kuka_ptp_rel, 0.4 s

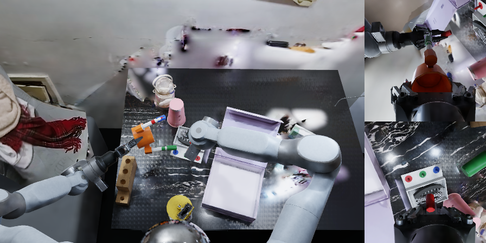R joints 28 64 -82 97 -13 -15 -57, 549 -53 158, 40 8 -91, 43 86 27, 19. L joints 1 -24 89 -90 42 13 -60, 510 153 244, 57 -81 16, 47 16 -87, 84. Camera -31 -5 1344, 49 0 -87, 3 -100 1

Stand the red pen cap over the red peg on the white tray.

R: PTP_REL {A1 -2.57, A2 4.69, A3 -5.58, A4 0.84, A5 -9.00, A6 -6.96, A7 -1.98}
R: GRIP(0.0)
L: GRIP(43.2)
